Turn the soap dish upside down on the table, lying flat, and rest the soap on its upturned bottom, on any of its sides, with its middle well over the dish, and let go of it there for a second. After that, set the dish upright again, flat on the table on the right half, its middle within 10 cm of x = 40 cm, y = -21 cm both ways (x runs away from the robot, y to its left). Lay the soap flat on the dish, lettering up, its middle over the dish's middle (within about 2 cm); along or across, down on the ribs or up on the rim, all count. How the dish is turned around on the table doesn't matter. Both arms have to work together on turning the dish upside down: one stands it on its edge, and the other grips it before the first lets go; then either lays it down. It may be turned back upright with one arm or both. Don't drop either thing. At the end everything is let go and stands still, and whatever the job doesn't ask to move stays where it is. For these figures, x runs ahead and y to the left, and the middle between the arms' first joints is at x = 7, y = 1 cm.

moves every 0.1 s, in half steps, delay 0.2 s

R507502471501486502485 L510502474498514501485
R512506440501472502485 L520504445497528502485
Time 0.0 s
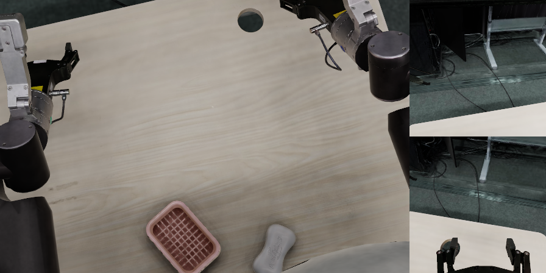C577 R543738376468556576592500539070e591701248 L435740348493559580600499509069e449700215

R522512449502480499490 L510508448496522505491
R522510449502480499500 L513506449496522505500
R517506436501472502500 L524504441497530502500
R521508452500478500500 L514506451497524502500
R521510452500478500500 L513508449495524503500
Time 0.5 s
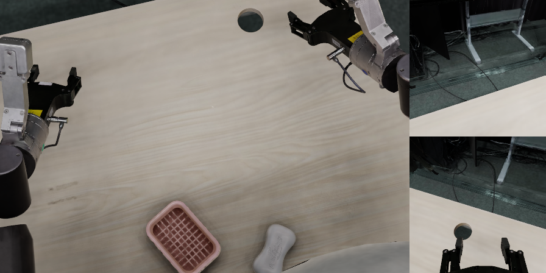C577 R544738361449554568580501559056e603699242 L440740335511561578599500486055e441697206

R519506439503472501500 L521504440497530504500
R520508450502480499500 L513506449497522504500
R519508448500478500500 L515508448495524503500
R517506436501472502500 L523504439495530503500
R521510452502480499500 L514506451497522504500
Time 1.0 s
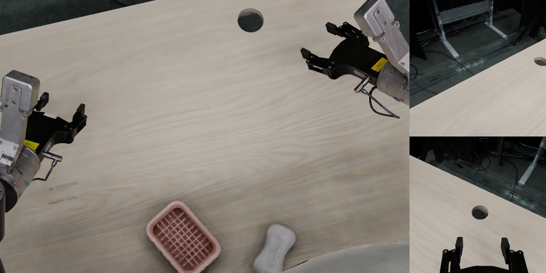C577 R547739348435552556566502575056e615694236 L445741323527563572593501464055e430691196

R518510451500478500500 L517506449497524502500
R518506437501472502500 L522506437495530503500
R521508452500480500500 L514506451495522503500
R520510450500478500500 L515508450497524502500
R519508439501472502500 L523506439497532502500
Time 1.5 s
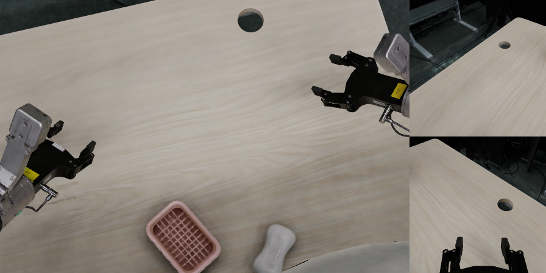C577 R551741334424550541548502588056e623688233 L449742309541567562583502444055e422684190

R519510453500480500500 L513506449495522503500
R517508453500480500500 L512506452497522504500
R515504448501476502500 L519504448497526502500
R517506453503478501500 L515506450495522503500
R510506474500488500500 L509504472498512501500
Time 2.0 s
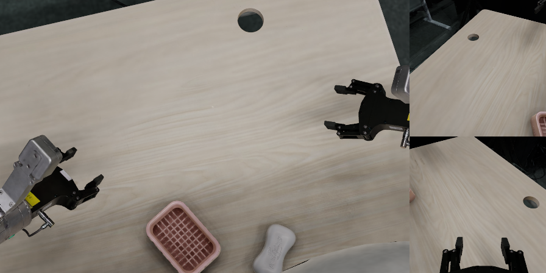C577 R554742320415548523527501596056e628684232 L454743296553569550567501426055e417678187

R508506477500492500500 L509504475498512501500
R506504474500488500500 L509504472498514501500
R508504473500488500500 L506504474498512501500
R507502480500492500500 L506504478498510501500
R506502483500494500500 L506502483498508501500
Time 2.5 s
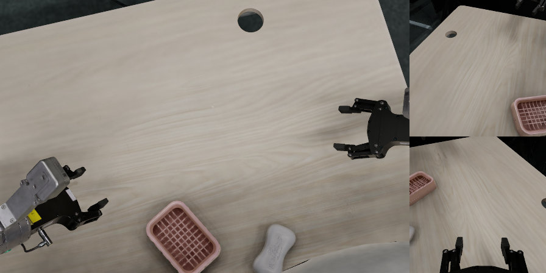C577 R556743313413548514516500599056e630681232 L456743289558569543559501419055e414674186

R505502484500492500500 L506502483498508501500
R506502485500492500500e515484510 L506502483498508501500
R504502486501494502500e516480512 L506502483498508501500
R505504488500494500500 L506502485498506501500
R503502494 L504502491
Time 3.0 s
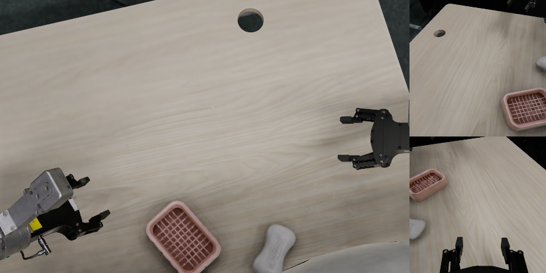C577 R557743309412547509510500599056e632679233 L457744286560570538553500415055e413672186

R502500499 L503500496
hold
hold
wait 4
R472504491503492496476
R444508481502484492476
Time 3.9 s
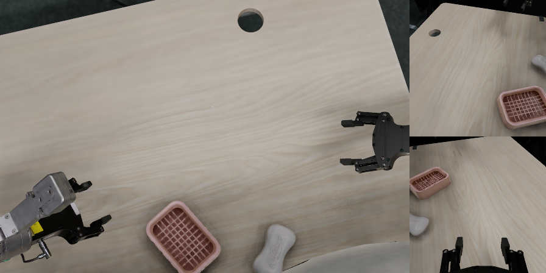C577 R557744308412547507508500600056e633679235 L457744285560571537552500415055e412672186

R432504481503482494485
R430504482505480493500
R429506480504480491500e485512534
R430502482503482494500e486512536
R433504483505480493500
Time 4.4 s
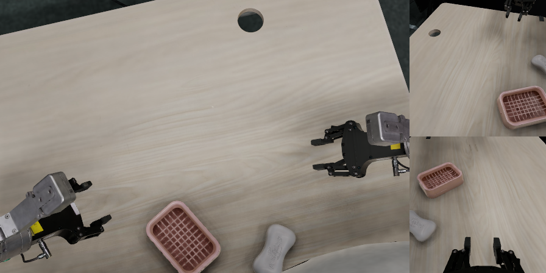C577 R542747302416554494492498600033e629682240 L457744285560571537552500414055e412672186

R428506483505480493500
R428502483503482494500
R430502482503480494500
R427502481505480493500
R428504483505482493500e465512547
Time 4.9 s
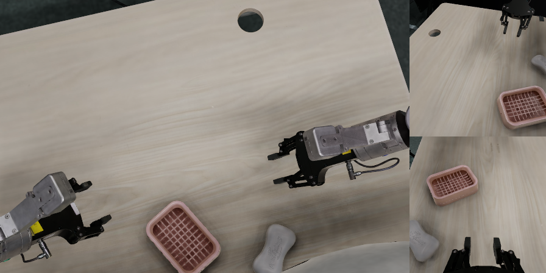C577 R526749297423561481474497597033e623686248 L457744285560571537552500414055e412672186

R429502480503480494500e462510551
R431506484504480491500
R431504484503482494500
R427502481503480494500
R427506481504480491500e442504556
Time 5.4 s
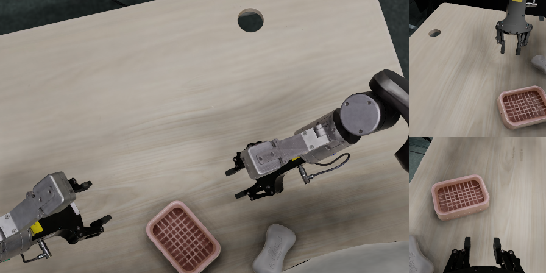C577 R510751291432568471458497591033e612690259 L457744285560571537552500414055e412672186

R427502481503480494500e445498556
R432504485505480493500
R431506484504482491500
R435504482503484494500
R456502488503488496500e462486538
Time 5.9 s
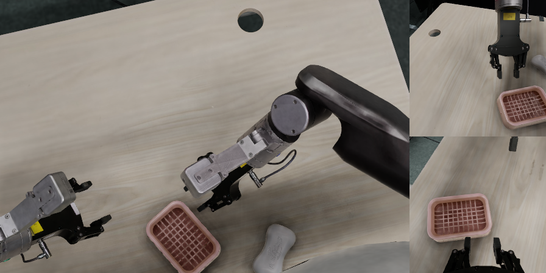C577 R493754286444574462442499582033e598691270 L457744285560571537552500414055e412672186

R469508490501492497500e475484533
R476516495503496496500
R474514490502496499500
R478512489
R482510492502498499500
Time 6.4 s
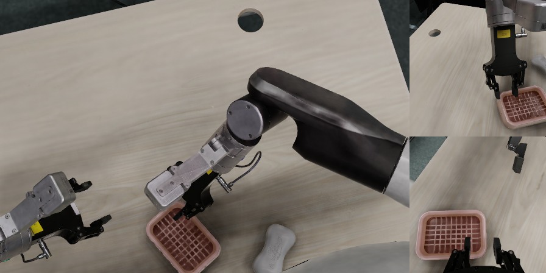C577 R485757283450576459437500577033e588690276 L457744285560571537552500414055e412672186

R484508493e487488519
R485506494500498500500e488486520
R491508500
R486508496502496499500
R487504493
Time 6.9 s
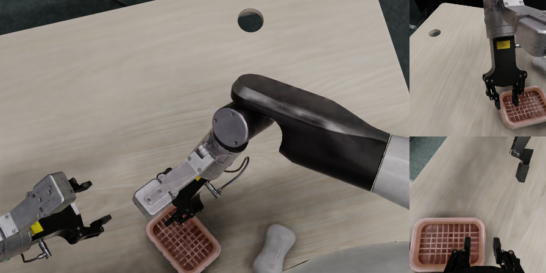C577 R482759282451576458435500576033e585689278 L457744285560571537552500414055e412672186

R492500498
hold
hold
hold
hold
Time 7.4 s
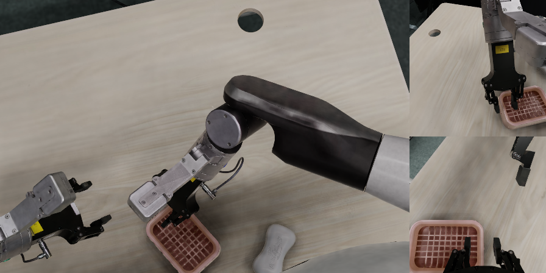C577 R480760281452577458434500575033e583689278 L457744285560571537552500414055e412672186

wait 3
R500504496
R498510492
R499510489
R500512491
R499514494
R500514496e495494507
R501514497e494494510
R503516505
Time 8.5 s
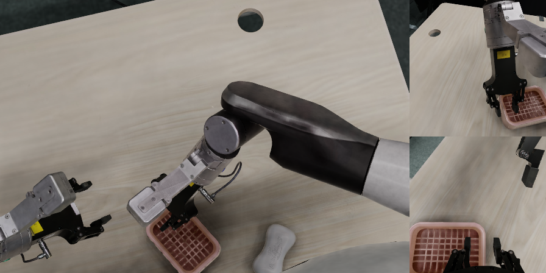C577 R480763279451576458434500575033e582690278 L457744285560571537552500414055e412672186

R502510503
R499506498
R499508498
R499512498
R499514498
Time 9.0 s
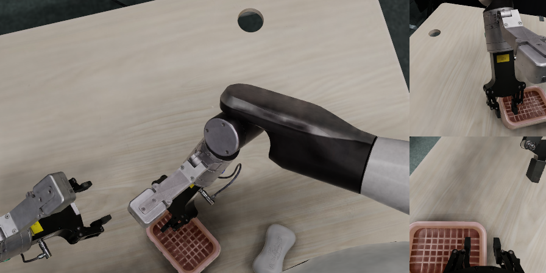C577 R480765279452577458434500575033e581689278 L457744285560571537552500414055e412672186

R499512498
R501512497
R502514499
R500500500500500500500
R500500500
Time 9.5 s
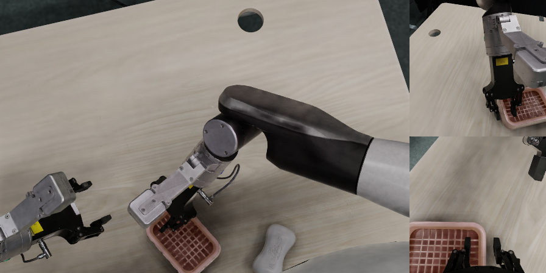C577 R479767279451576457433499575033e580689278 L457744285560571537552500414055e412672186

hold
hold
R500496500500500500485
R500492500500500500485
R501494502500500500472
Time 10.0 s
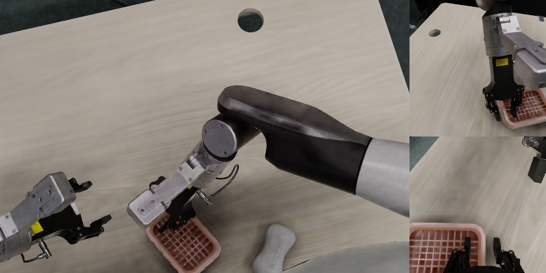C577 R479767279451576457433499575029e580689278 L457744285560571537552500414055e412672186

R504498503500500500480
R503500501500500500491
R501500502500500500491
R501500502500502500491
hold
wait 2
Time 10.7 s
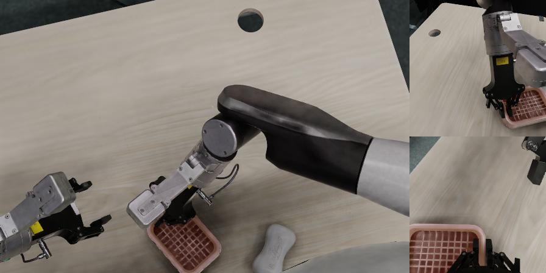C577 R479766279451576458433499575010e581689278 L457744285560571537552500414055e412672186

hold
R502472503506500506491
R505446509514500513491
R511444515522500520491
R515452514525500525491
R518456511526498526491
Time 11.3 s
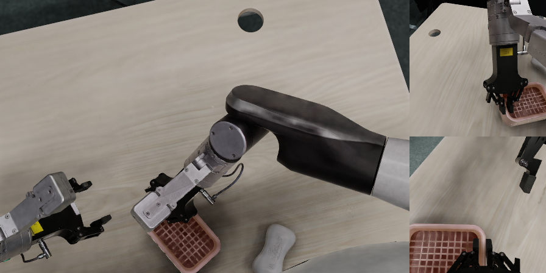C577 R480758281444576465434486574010e589688278 L457744285560571537552500414055e412672186

R516456512528498526491
R518460511527500524491
R519466510527500524491
R520470507528498526491
R522470506528498526491
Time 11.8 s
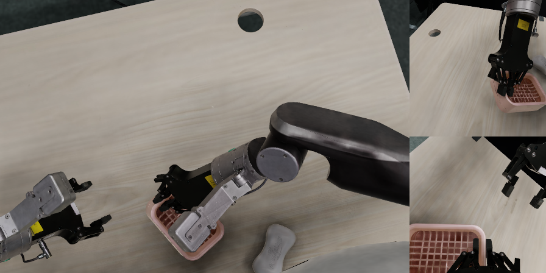C577 R483747285427567484442452566010e605686274 L457744285560571537552500414055e412672186

R522474506525500525491
R522476506525500525491
R521484504527500524491
R523490503526498522491
R522494499524498523491
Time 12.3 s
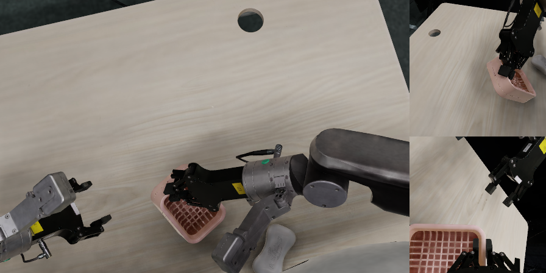C577 R487739288413549500457424548010e617682268 L457744285560571537552500414055e412672186

R524496502525500525491
R525504500524500523491
R523508501526498522491
R522516502526498522491
R522522502524500523491
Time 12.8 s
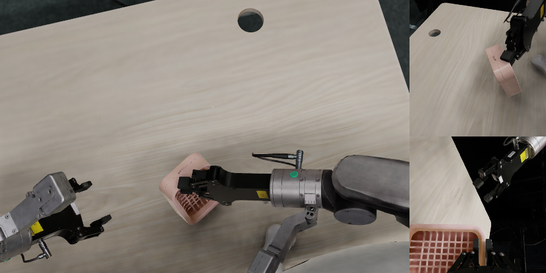C577 R492736290404526508477406526010e621682263 L457744285560571537552500414055e413672185

R521524500525500525491 L525510495509494488500
R519526501525500525491 L551520492518488479500
R513530502519500517491 L564532483517484472500
R506534499512500509491 L562528484517486472500
R502520499506500506491 L556528485515486473500
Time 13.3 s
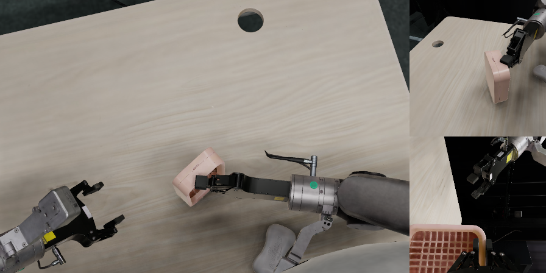C577 R498741292401502512498400503010e618686260 L465746284566558548557503418055e418676181

R498508497 L548524487512488477500
R498504497 L540520489511490482500
R498504497 L522512494506494490500
R498504497 L519512494502496492500
R498504497 L520510495504494491500
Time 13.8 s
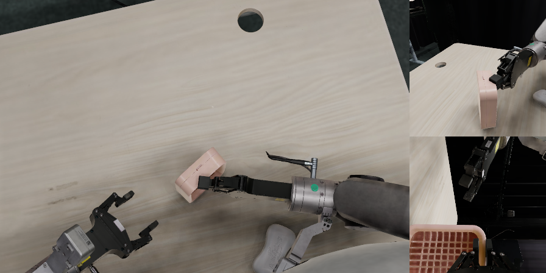C577 R498743292401499512501400500010e615688260 L476751282570541559564502423055e428682176

R500504496 L520510495504494491500
R501504497 L518510495505496493500
L514510497505496493500
L514508497503496494500
L515506498503496494500
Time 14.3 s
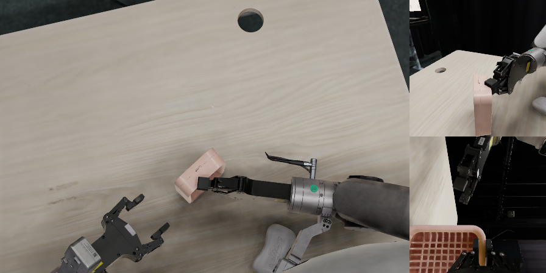C577 R498743292401499512501400500010e615688260 L480753281570533563567501426055e432684175

L514506497503496494500
L508506498
L502504499
hold
hold
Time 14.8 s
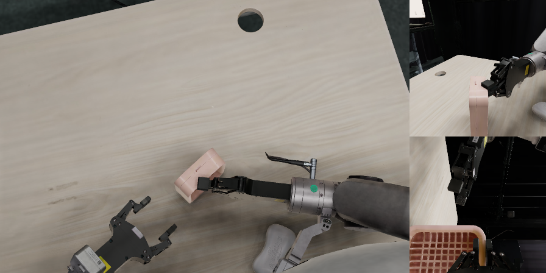C577 R498743292401499512501400500010e615688260 L482753281570529566568501427055e436687176

hold
L520508519
L535512533498500501500
L532508532
L524506526
L520508523
L519506521
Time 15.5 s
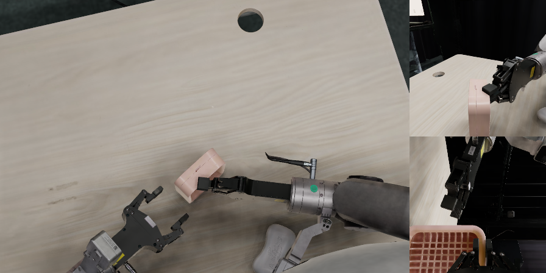C577 R498743292401499512501400500010e615688260 L488756286569530565569500427055e438690179

L514506517
L511506512
L510504510
L510504510
L510506510
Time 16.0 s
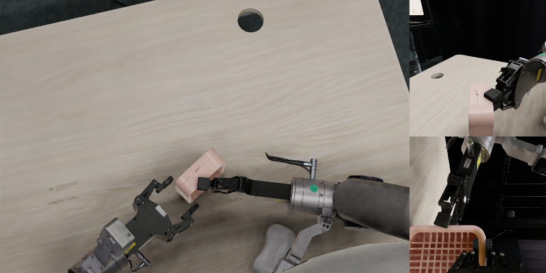C577 R498743292401499512501400500010e615688260 L492757290569530565569500427055e441692182

L510506510
L507504508
L502500503498500501462
L501500502498500501462
L501498502500500500474
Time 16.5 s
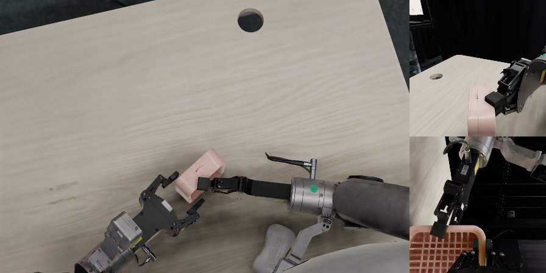C577 R498743292401499512501400500010e615688260 L494758292569530565569500427043e442693184

L500500500500500500486
L500500500500500500486
L500500500500500500486
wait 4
R500502500501500497518
R500502500501500497518
R500500500500500500514
R501494502
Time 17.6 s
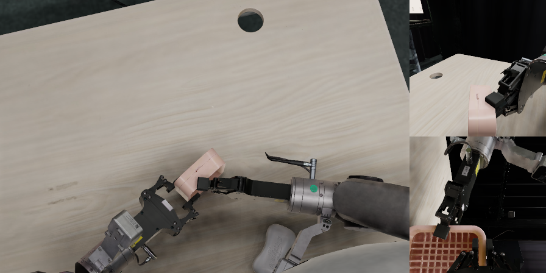C577 R498744291401501512499400500024e615688260 L494758292569530565569500427033e442693184

hold
hold
hold
R529496498
R558494493
R550500495
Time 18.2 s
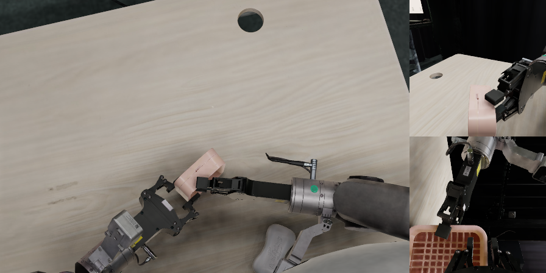C577 R499743291401499512501400500026e617686260 L494758292569530565569500427033e442693184

R551502501493498488536
R563500506488498479536
R552500510495500482525
R545500514493500479507 L500488500
R552502519485498469500 L500474500
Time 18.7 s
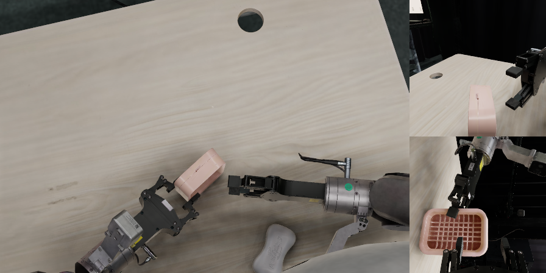C577 R513743291401510511490401505061e627677259 L494758292569530565569500427033e442693184

R563498526483498466500 L497468499
R561496527485500465500 L496468500
R559498524485500465500 L496480500527510524490
R558496522486498467500 L497492502553522548490
R551498517486498467500 L500500500555526554490
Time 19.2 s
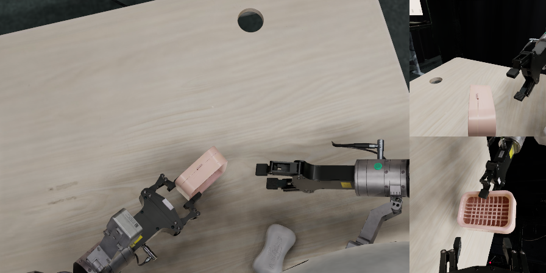C577 R527745295409542506460411521061e636664261 L494752292569530566566511426033e440692182

R541500511486498467500 L498500501555526554490
R525504495484498468500 L497500499557526553490
R515506487484498468500 L498498501557524553490
R501510474486498467500 L498500501557524553490
R492512465486500467500 L502496499557526553490
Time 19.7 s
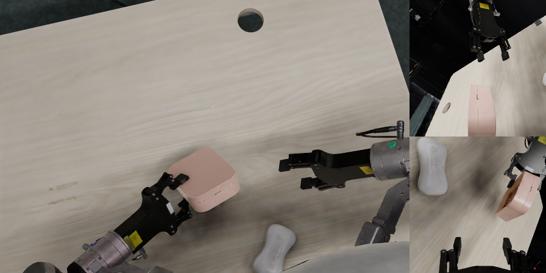C577 R537748294427569495434433533061e639657263 L494752292569531565525575438033e436690183

R481512453482498469500 L500496500557526553490
R478514453482498469500 L499494503557524553490
R475514452482498469500 L500510504529502539490
R476514449482496469500 L504524503505478525490
R477512455484496472500 L511528499498472517490
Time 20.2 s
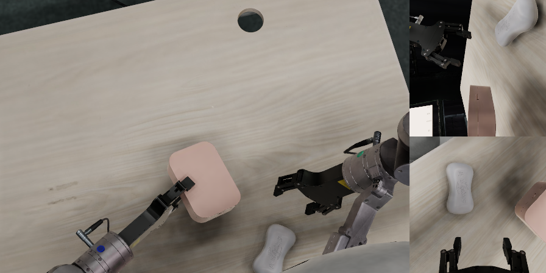C577 R536753283454587482416464542061e633663267 L493753293565533568475594478033e434689183

R478510464487498477500 L511522496500476512490
R484510472489500481500e461534517 L506516499499480510490
R488504484494500490500 L506510499498490505490
R490504487496500493500 L507506501501496502490
R495506487494500490500 L501508502
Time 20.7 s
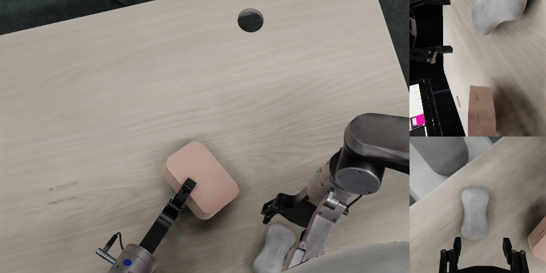C577 R533756274472592472411486543061e624671273 L494759292547541578469591471033e441690178

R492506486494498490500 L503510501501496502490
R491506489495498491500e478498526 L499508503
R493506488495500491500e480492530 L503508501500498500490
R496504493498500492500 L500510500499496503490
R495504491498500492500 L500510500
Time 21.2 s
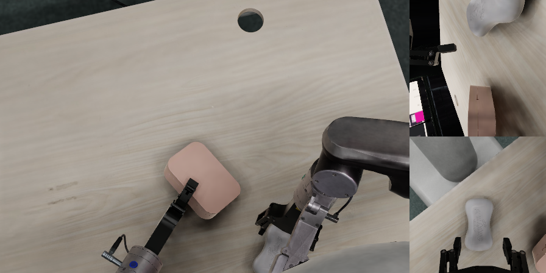C577 R532758270481592467410497543061e619673276 L494761293544541580468590471033e443691177

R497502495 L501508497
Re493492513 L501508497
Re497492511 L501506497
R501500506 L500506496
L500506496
